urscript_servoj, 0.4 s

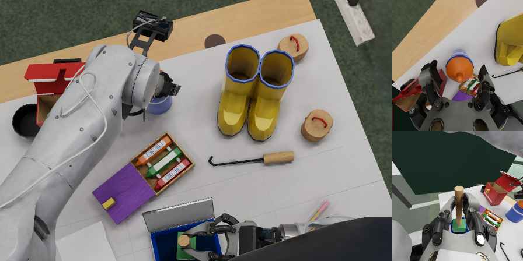R joints -94 -47 47 -118 -74 -20 -13, 236 42 233, 32 95 4, 95 -32 -1, 18. L joints 13 -84 -2 -48 13 7 -53, 564 21 108, 28 -19 -94, -57 -82 0, 89. Camera 193 38 1048, 26 -7 -96, -28 -96 0
servoj([-1.6441, -0.8174, 0.8238, -2.0597, -1.2893, -0.3494, -0.2318]) # right
rq_move(217) # right
servoj([0.2306, -1.4620, -0.0383, -0.8381, 0.2354, 0.1217, -0.9332]) # left
rq_move(66) # left

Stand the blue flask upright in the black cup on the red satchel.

servoj([-1.6468, -0.8146, 0.8281, -2.0734, -1.2843, -0.3453, -0.2267]) # right
rq_move(255) # right
servoj([0.2450, -1.4881, -0.0335, -0.7878, 0.2395, 0.1037, -0.9149]) # left
rq_move(153) # left
